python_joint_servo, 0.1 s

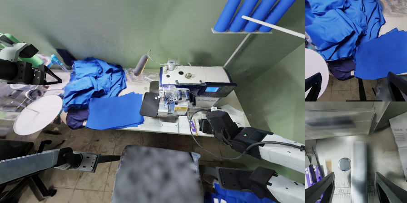R joints 39 78 28 -13 22 37, 249 -276 36, 56 -2 -83, -4 -100 0, 61. L joints 13 77 97 -83 6 11, 278 447 314, 46 1 -89, 1 -100 0, 98. Camera 62 -3 566, 50 8 -86, 9 -100 -4
right.servo_j([0.687, 1.355, 0.486, -0.234, 0.380, 0.638])
right.gripper.move(0.061)
left.servo_j([0.227, 1.347, 1.699, -1.450, 0.099, 0.194])
left.gripper.move(0.098)

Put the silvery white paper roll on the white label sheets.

right.servo_j([0.666, 1.395, 0.470, -0.193, 0.372, 0.616])
right.gripper.move(0.059)
